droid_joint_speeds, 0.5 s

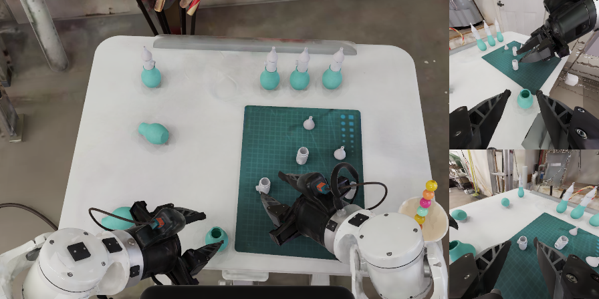R joints -113 -88 89 -126 -26 35 49, 381 -50 57, 64 56 -53, 65 -76 -1, 41. L joints 101 -27 -57 -136 -39 31 0, 290 58 71, 46 -62 -64, -81 -58 -2, 51. Camera 0 0 855, 49 4 -87, 3 -100 -2

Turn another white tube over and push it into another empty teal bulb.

[0.08, -0.05, -0.04, 0.27, 0.00, -0.17, -0.11, 0.51, -0.12, -0.25, 0.23, 0.27, 0.24, -0.05, -0.06, 0.31]
